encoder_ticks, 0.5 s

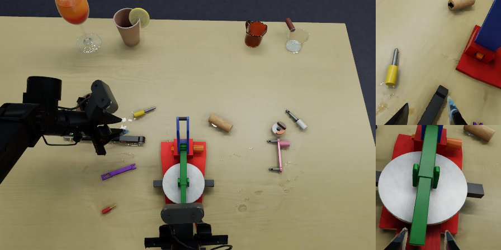R joints 68 107 51 -2 54 47, 272 -9 40, 86 -2 -52, 2 -100 6, 31. L joints -3 121 91 -36 47 46, 468 148 77, 24 -74 -63, -88 -43 17, 35. Camera 158 -11 746, 42 0 -91, -1 -100 0
2820,3265,2631,2030,2665,2582,31,2014,3427,3087,1642,2579,2568,35

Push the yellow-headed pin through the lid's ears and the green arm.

2848,3195,2657,1911,2663,2619,33,1987,3543,3278,1574,2424,2619,33
